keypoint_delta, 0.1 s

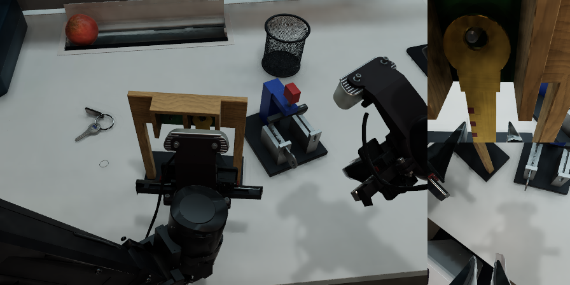R 170 399 265, -38 86 35, 77 8 63, 18. L -15 493 355, 7 18 98, 100 0 -7, 32. Camera 611, 0 80 60, 100 0 0

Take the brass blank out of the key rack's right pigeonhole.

R500500500503501503497500497 L500499502503499500503499501
